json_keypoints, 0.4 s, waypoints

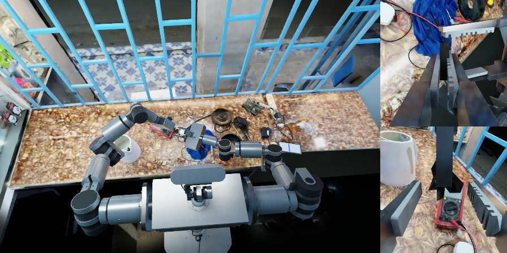R 441 76 241, 46 84 -29, 88 -40 24, 39. L 447 95 249, -7 -60 -80, -51 -67 54, 6. Camera -110 17 1332, 47 -1 -88, -6 -100 -2
{"right": {"points": [385.8, -24.4, 276.6, 414.8, 88.0, 234.3, 466.9, 64.4, 248.3]}, "left": {"points": [455.3, 166.7, 345.2, 440.2, 86.5, 256.2, 453.3, 103.7, 242.3]}}

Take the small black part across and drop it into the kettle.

{"right": {"points": [377.2, -34.2, 289.5, 407.5, 77.6, 247.7, 456.5, 55.6, 260.9]}, "left": {"points": [456.1, 173.6, 353.9, 442.6, 95.4, 263.4, 452.7, 108.7, 252.5]}}
